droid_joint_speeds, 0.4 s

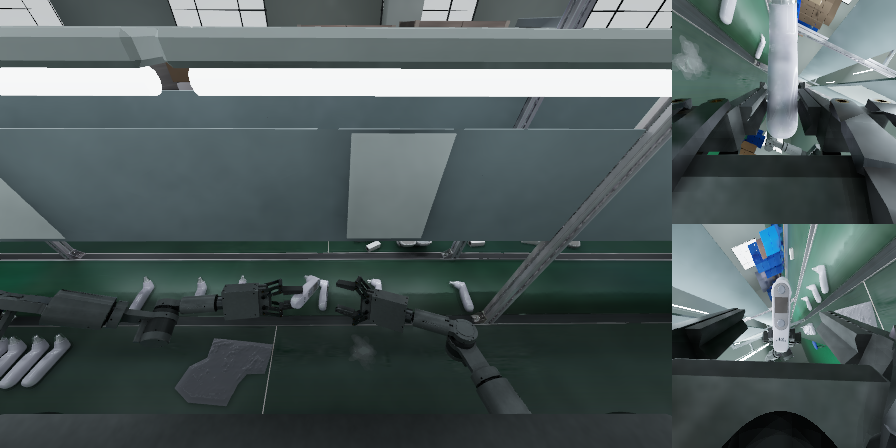R joints 94 -101 -81 -81 83 58 18, 487 -5 315, 37 92 -13, -40 3 -92, 74. L joints 57 45 -5 -94 -39 -32 -117, 474 111 328, 15 -98 -11, 40 -4 92, 33. Torso joints 117. Base. Camera 102 1 936, 76 0 -65, 0 -100 0

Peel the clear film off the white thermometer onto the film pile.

[0.02, -0.03, -0.01, 0.03, -0.02, -0.03, 0.00, 0.54, 0.00, 0.00, 0.00, 0.00, 0.00, 0.00, 0.00, 1.00, 0.000, 0.000, 0.000, 0.000]
